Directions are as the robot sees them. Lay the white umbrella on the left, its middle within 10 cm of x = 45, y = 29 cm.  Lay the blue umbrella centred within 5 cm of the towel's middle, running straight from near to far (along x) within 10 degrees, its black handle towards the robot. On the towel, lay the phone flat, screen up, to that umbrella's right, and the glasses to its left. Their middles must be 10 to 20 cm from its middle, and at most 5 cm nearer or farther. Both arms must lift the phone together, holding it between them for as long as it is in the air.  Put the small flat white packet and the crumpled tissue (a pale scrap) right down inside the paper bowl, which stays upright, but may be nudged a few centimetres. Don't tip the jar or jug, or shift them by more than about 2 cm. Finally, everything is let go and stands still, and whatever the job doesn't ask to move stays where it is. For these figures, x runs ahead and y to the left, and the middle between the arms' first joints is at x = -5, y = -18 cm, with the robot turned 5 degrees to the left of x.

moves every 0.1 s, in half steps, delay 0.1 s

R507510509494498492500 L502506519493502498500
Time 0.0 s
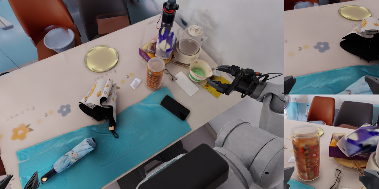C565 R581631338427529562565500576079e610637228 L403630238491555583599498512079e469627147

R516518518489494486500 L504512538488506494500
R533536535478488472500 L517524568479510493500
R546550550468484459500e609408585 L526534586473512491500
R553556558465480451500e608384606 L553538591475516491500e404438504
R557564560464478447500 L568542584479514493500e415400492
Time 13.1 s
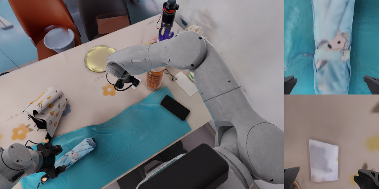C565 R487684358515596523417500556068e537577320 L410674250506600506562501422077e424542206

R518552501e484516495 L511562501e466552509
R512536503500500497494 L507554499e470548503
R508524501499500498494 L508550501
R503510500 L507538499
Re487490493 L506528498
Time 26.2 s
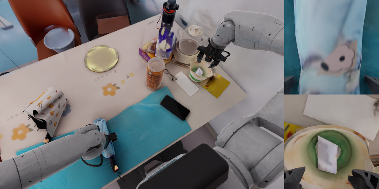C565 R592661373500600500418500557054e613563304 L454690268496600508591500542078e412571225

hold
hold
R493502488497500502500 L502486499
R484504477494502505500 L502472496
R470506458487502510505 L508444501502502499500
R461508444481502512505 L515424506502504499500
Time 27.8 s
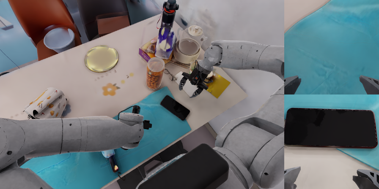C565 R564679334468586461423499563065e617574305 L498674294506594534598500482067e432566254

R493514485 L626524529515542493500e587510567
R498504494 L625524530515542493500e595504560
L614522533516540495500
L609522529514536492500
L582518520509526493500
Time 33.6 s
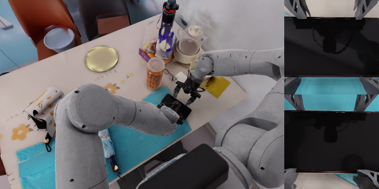C565 R557687326467585459422500563065e614576308 L544687310533585541578500437067e469573275

R478494474494500505500 L510482520505500494500
R470494468494500505500 L502482516506502495500
R453494456495504506500 L484482505508504494500
R441494447495506506500 L474484495508506494500
R431492440493506508500 L462484487506508495500
R424490435493506508500 L454484483505510494500
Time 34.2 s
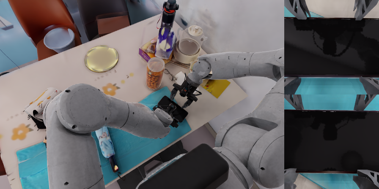C565 R551687321466586461425500566066e614576308 L537687306534585540575500434067e464570274

R421490434495508506500 L451486480505510494500
R422490432495508506500 L452486477506510495500
R422490432493506508500 L450488475506510495500
R424490432492506506500 L452488474504510495500
R424490432494508505500e478510517 L452488474504510495500
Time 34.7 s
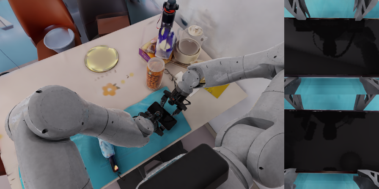C565 R535688311462586465432500573066e609575311 L521688297538585537569501427067e454564269

R424490435495508506500e476512518 L451490472505510494500
R424490435493508508500 L451490472504510495500e454486470
R426490434495506506500 L451490470504512495500e453488468
R426490434496506505500 L453492468504512495500
R427490435494506505500 L453492468502510493500
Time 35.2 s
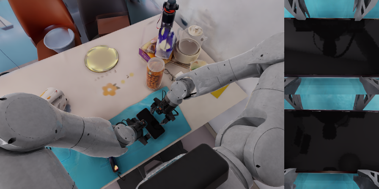C565 R519688299459586469439499580066e601577317 L503688287541585533561501421067e444560262

R427490438495506506500 L453492468501510494500
R428490440496506505500 L453494468502510496500
R438494447496504505500e428498525 L465498474504508495500e465500471
R447500455496502505500e428494521 L474502480502506493500e465508474
R463506465496500505500 L493508491502504493500
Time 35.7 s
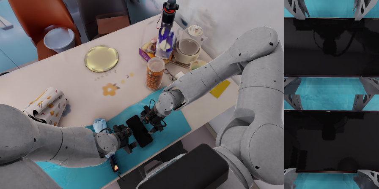C565 R505689289456586473446500584066e587578323 L488689277543585529555501416067e437557256

R473510475496500505500 L502512499504502495500
R482510483496500505500e459494506 L508512504
R487508487496498505500e456486506 L511510504502502496500
R495504494 L509506505500500497500
R499504498498500501500 L504502505
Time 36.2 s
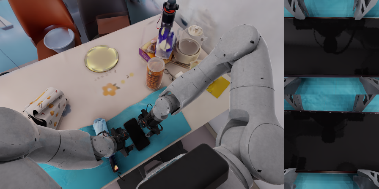C565 R502694286455585472447499585066e577577325 L485694275544585528554500416067e435561255

R507502502e484484499 L497500500
R515500506e486476498 L489498493
R515500509 L487500493
R512500509 L488500494e487500487
R505500504 L495498496e489500489
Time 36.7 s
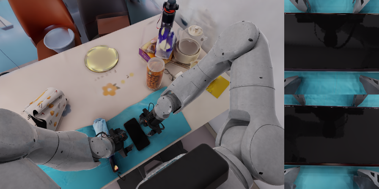C565 R504694287455585472447499584066e575575325 L484694274545584529554500416067e434562255

Re494494499
Re493494501
hold
hold
hold
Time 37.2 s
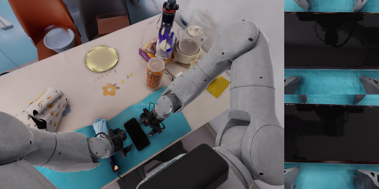C565 R505694287455585472446500584066e575573325 L483694274545584529554500416067e432560253

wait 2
R505490504 L494488495
R512478506 L485474491
R525462519500504500500 L465444487
R532452531502508499500 L449420484
R540456555503524500500 L427404488504498499500e489408392
R548464572504536502500 L414398493505496496500e493412374
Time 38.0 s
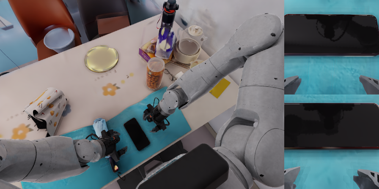C565 R510686293454585474451500587066e585567321 L476681270546584527553499415067e432548242

R556478585506550501500 L404394501506494495500
R558486594506558501500 L401394503508496497500
R558492597506558501500 L394410497509494498500
R556492598506560501500e590528440 L391424486509494498500e502480402
R557490600507560499494e580530443 L385460463506494495500e476510410
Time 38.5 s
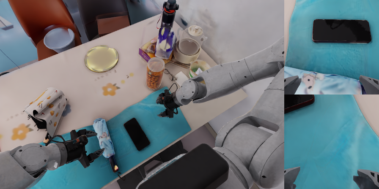C565 R525682315448586502497495600066e608566310 L453656266551580531554498416067e434532215

R554488600506560501494 L381486451509494493500
R557490600506558498500 L377508433507492492500
R558492601508558497500 L375516427508492494500
R559492599506558498500 L377518423507494492500e451570424
R559492596505558496500 L377520420505494494500e454584414
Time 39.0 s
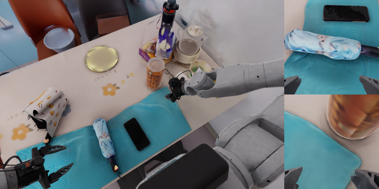C565 R541681341460586533550490586061e620571300 L424654250556574537556499417067e425541198

R556492591504554495500 L380514434509494495500
R545492584503550498500e528584478 L385514437508494494500
R534496560502536499495e519568485 L413512453505494496500e479578450
R521500537500524503495 L438510469e489564453
R512502516500510500500 L467498493
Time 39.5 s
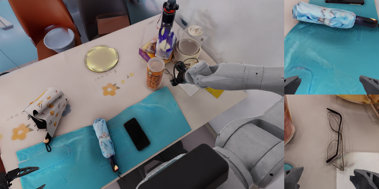C565 R553679362481586548581487557058e624583297 L400658233560568542559498419067e416561183

R505502504 L486498501
L497498502
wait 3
R496512508500502500500
R491524517500504500500
R488544524499506496500
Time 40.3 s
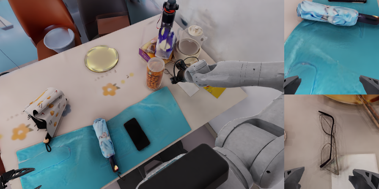C565 R553680365482585549584487553056e621580301 L397658232559568543559500419067e416564180

R485558529498508497500
R487554523498504497495
R492544516498502497495
R495532514499500498493
R495526514500500500495
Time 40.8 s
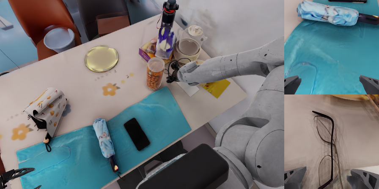C565 R550691371486586550586486549051e606576314 L397658232559568543559500420067e416564180

R498518507
R498512504
R498506504500500500464
R498502501500500500464
R499500498500500500479
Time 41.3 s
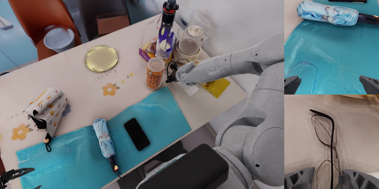C565 R550694373486586550586486549032e603577316 L397658232559568543559500420067e416564180

R500500500500500500482
R498500501500500500482
R498500501500500500482
R500480500
R500460500
R497448502
R498448504
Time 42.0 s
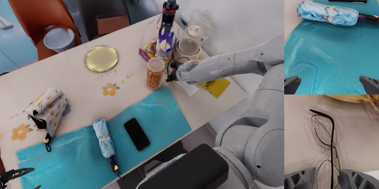C565 R550689372487586549586486549031e605576315 L397658232559568543559500420067e416564180

R498468504
R498486504
hold
hold
hold
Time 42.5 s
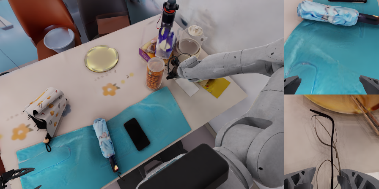C565 R550684373486586550586486549031e609574312 L397658232559568543559500420067e416564180

hold
R505492486
R508484474
R508476461
R509470453
R508468448500498503490
R506466449
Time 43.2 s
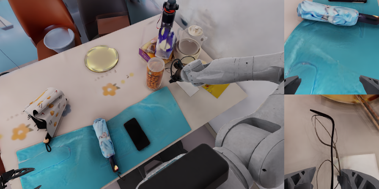C565 R553679364487586549586484549031e618579303 L397658232559568543559500420067e416564180

R503464455
R494464456502500509490
R494460454501502512490
R513464445e520528431
R517464434496500501490e518514432
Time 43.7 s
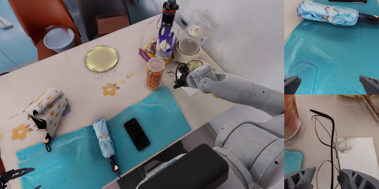C565 R555671351485586549585486551031e631604280 L397658232559568543559500420067e416564180

R520462424493498501490
R506460422480492503490
R494462424468486505490e515452491
R469466441474482502490e509422541
R447482442476476496490
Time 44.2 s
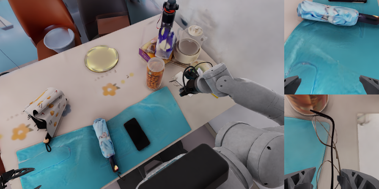C565 R555661331479592532581498558031e634602272 L397658232559568543559500420067e416564180

R420492446483474491490
R402496452490474487490
R398498450499472486490
R401500450503472485490
R400500446509472488490
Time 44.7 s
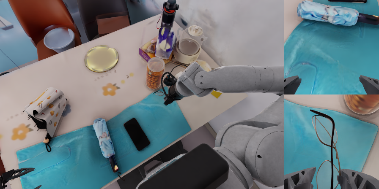C565 R533659318482597518567499574031e620583301 L397658232559568543559500420067e416564180

R396498451515474493490
R394498445517472502490
R391500445516470508490
R392500442515468516490
R389498442518466524490e386480520
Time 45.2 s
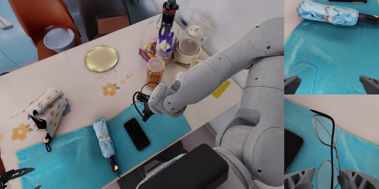C565 R505658305475593527548488587031e586570322 L397658232559568543559500420067e416564180

R391500438512466521490e385476508
R396500441508466517490
R392498449505470509490
R392500442500470503490e387480481
R387498443498472501490e390474472
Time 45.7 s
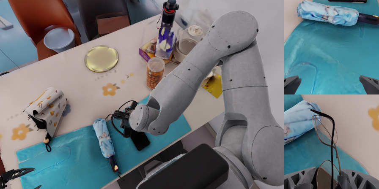C565 R477657291454586523523486596031e558567323 L397658232559568543559500420067e416564180

R388494450503472500490
R388498447501470502490
R393504444500470500490
R405524442500468500490e413496453
R411542440498466501490e417500448
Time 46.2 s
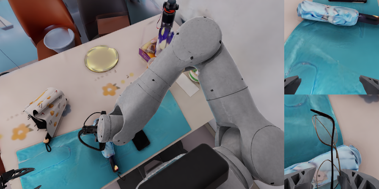C565 R449658276450586510495486599031e534566315 L397658232559568543559500420067e416564180

R427564448503462500490
R434578445502460499490
R443590440500462497490
R441590440499462498490e428544437
R448586446499466498490e436542433
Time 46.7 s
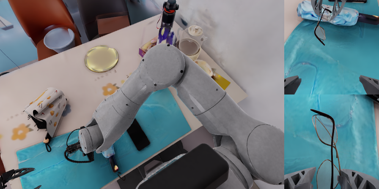C565 R430676261449586491460486591031e516574304 L397658232559568543559500420067e416564180

R455578462503470500490
R472564474500482500490
R486552485500494500490
R494532492
R499518493
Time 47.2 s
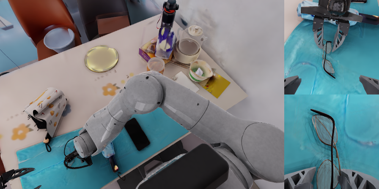C565 R422692254451586483445485582031e506583293 L397658232559568543559500420067e416564180

R499506496497498500518
R499504496497498500518e494492489
R499502498500500500513e494490489
hold
hold
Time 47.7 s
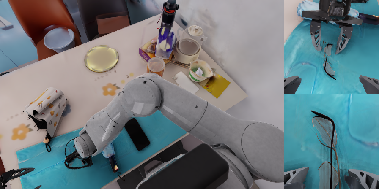C565 R422693253452586482444486582047e505584291 L397658232559568543559500420067e416564180

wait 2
R508490501
R514478502
R522454508
R529434515
R532426518
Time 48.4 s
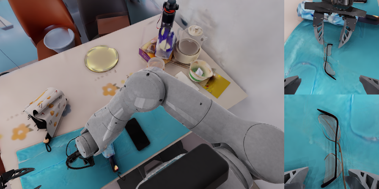C565 R427688254453586482444486582047e507578294 L397658232559568543559500420067e416564180

R531426517
R523444513
R513460510
R505480504
R498490501
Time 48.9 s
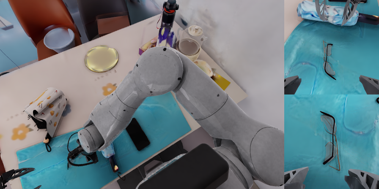C565 R433675257452586482444486582047e514567299 L397658232559568543559500420067e416564180

R497496500
R497496500
R497496500
R497496500
R497498500
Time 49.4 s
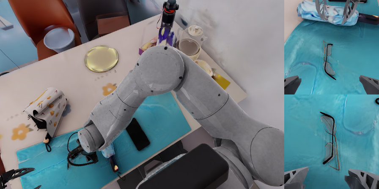C565 R433674257452586482444486582047e514566300 L397658232559568543559500420067e416564180

hold
hold
hold
hold
hold
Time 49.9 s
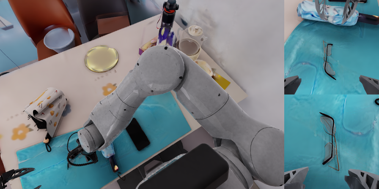C565 R433674257452586482444486582047e514566300 L397658232559568543559500420067e416564180

hold
hold
hold
hold
hold
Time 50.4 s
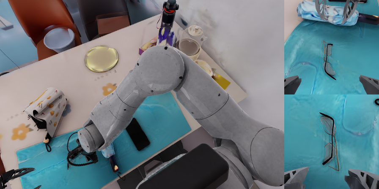C565 R433674257452586482444486582047e514566300 L397658232559568543559500420067e416564180

done
